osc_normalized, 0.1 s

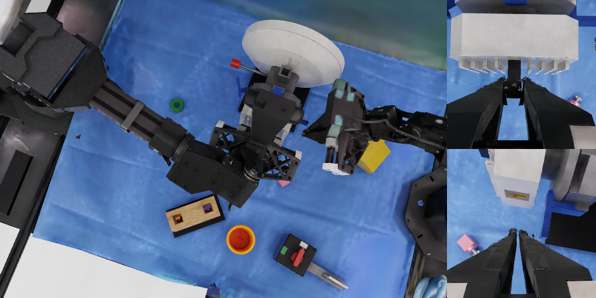R 43 -95 163, -7 66 -75, 99 11 0, 0. L 2 -5 189, 58 -3 -81, -7 -100 -1, 12. Camera -185 8 911, 19 6 -98, 31 -95 0

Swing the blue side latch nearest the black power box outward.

[0.043, -0.012, 0.000, 0.000, 0.000, 0.000, 1.00, 0.004, 0.001, 0.001, 0.000, 0.000, 0.000, 1.00]
